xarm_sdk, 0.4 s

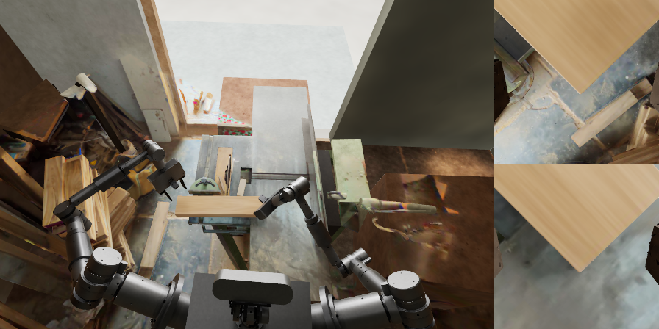R 424 -37 87, 22 26 -94, 76 -65 -1, 78. L 473 375 89, -19 -23 -95, -76 65 -1, 78. Camera -92 12 1253, 54 3 -84, 7 -100 1
right.set_servo_cartesian([424.1, -36.6, 86.7, -179.7, -20.0, 49.6])
right.set_gripper_position(850)
left.set_servo_cartesian([473.2, 374.8, 88.9, -179.5, -17.4, -130.6])
left.set_gripper_position(850)

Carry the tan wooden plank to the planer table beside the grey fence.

right.set_servo_cartesian([424.0, -38.2, 76.0, -179.7, -19.8, 49.5])
left.set_servo_cartesian([472.5, 375.0, 78.3, -179.7, -17.5, -130.7])
